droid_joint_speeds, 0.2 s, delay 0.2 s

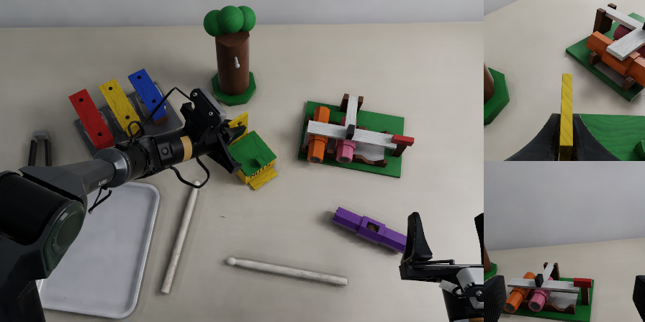R joints 3 -1 -1 3 11 1, 182 -301 228, 100 2 -6, 1 -100 -9, 95. L joints -24 117 -58 55 -33 -36, 415 11 92, 51 -70 -50, -81 -59 0, 6. Camera -2 1 856, 41 0 -91, 0 -100 0

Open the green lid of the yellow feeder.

[0.36, 1.08, -0.24, 0.02, -0.68, 0.00, 0.23, 0.05, -0.14, 0.15, 0.00, -0.01, 0.01, 0.71]
